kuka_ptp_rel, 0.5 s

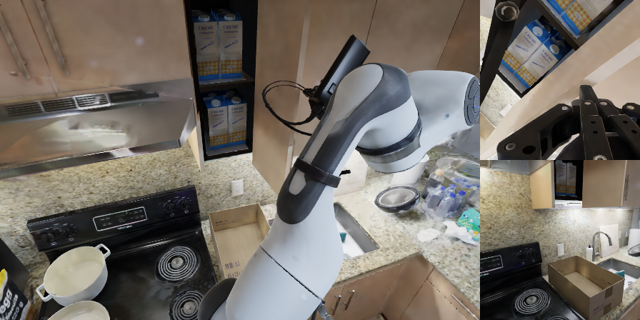R joints -55 -37 -4 -96 68 92 80, 347 -128 953, 91 31 -29, 42 -62 66, 0. Camera -253 157 1198, 81 -15 -57, -18 -98 -1

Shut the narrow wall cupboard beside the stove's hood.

PTP_REL {A1 0.70, A2 4.77, A3 2.98, A4 1.25, A5 0.14, A6 4.65, A7 -1.68}
